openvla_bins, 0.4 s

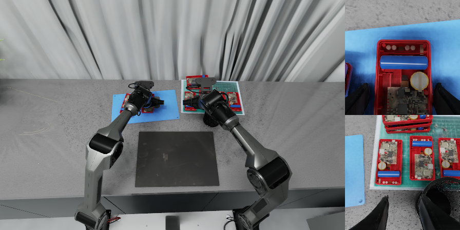R 126 -57 848, -1 -9 100, 100 -2 0, 31. L -127 -62 1007, -3 1 100, 100 2 3, 71. Camera 821, 2 -56 -83

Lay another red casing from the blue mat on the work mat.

154 148 104 137 129 127 78 128 128 128 128 128 128 179
